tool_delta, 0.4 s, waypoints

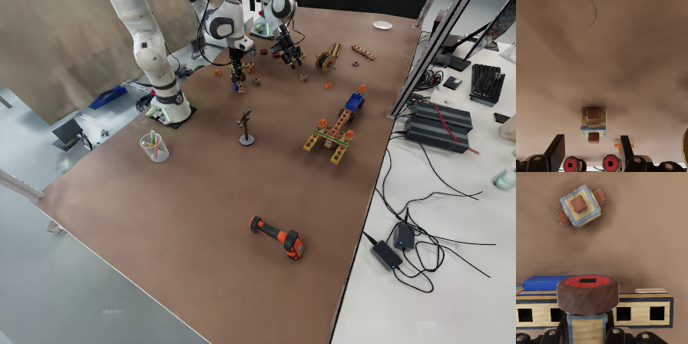R -124 690 1122, -3 100 1, 26 2 -96, 32. L 223 701 1248, 49 66 -57, 76 0 65, 54. Camera 765, -1 83 56, 100 2 0

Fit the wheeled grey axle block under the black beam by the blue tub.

R493501514498502498469 L500500500500500500499
